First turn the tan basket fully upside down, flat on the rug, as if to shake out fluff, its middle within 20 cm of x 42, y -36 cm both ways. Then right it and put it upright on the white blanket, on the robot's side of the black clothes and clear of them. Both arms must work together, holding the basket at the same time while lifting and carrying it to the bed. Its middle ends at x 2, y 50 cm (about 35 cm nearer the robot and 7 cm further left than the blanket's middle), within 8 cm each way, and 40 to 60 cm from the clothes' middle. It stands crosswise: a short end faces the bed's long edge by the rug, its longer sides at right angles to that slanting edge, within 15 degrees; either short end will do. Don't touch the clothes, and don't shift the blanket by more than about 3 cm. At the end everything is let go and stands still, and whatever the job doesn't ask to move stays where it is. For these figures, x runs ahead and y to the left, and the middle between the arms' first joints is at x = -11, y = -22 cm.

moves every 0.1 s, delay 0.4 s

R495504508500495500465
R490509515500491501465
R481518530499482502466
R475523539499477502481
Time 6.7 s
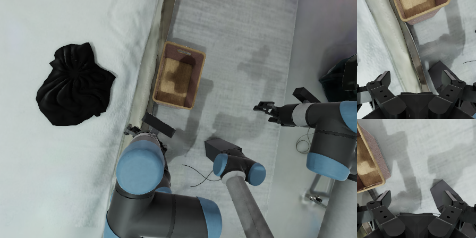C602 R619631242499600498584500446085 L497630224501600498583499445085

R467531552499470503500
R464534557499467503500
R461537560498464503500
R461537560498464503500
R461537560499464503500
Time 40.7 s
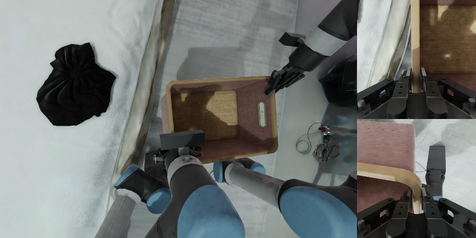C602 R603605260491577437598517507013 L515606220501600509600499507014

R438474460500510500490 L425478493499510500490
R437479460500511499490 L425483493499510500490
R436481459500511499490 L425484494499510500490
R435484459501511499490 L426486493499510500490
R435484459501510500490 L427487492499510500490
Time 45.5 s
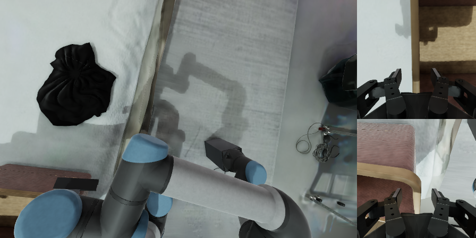C602 R442615165473578443596516476050 L345616153503600508597499476050

R509470522 L498464497
R508473519 L498470497
R505482513 L498480498
R503487509 L498486498
R501495504 L499495499
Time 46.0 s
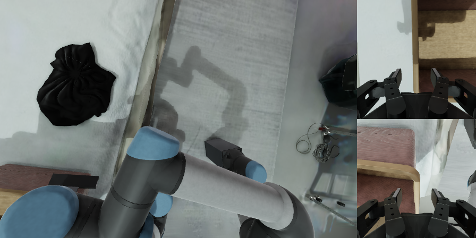C602 R445606172473578443596516476050 L345604152503600508597499476050

R500498503 L499499499
hold
hold
hold
hold
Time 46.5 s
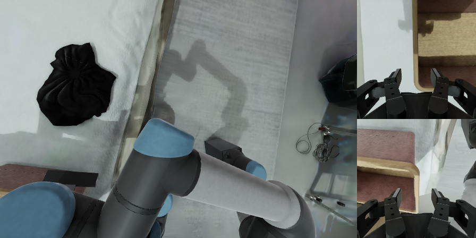C602 R448599176473578443596516476050 L345596152503600508597499476050

hold
hold
hold
hold
hold
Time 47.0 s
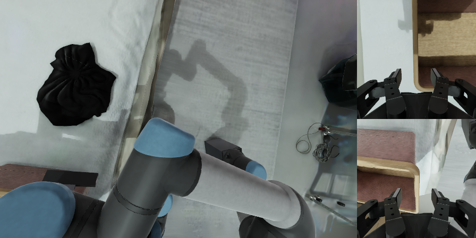C602 R448599176473578443596516476050 L345597152503600508597499476050

hold
hold
hold
hold
hold
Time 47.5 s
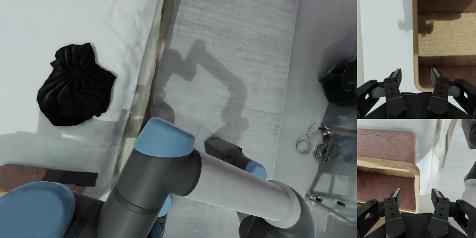C602 R448599177473578443596516476050 L345597152503600508597499476050

hold
hold
hold
hold
hold
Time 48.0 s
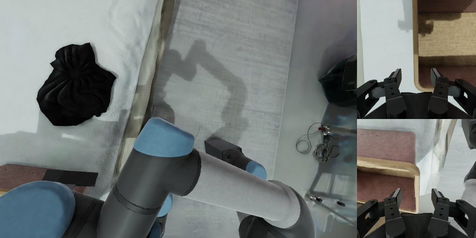C602 R447599177473578443596516476050 L345597152503600508597499476050

done
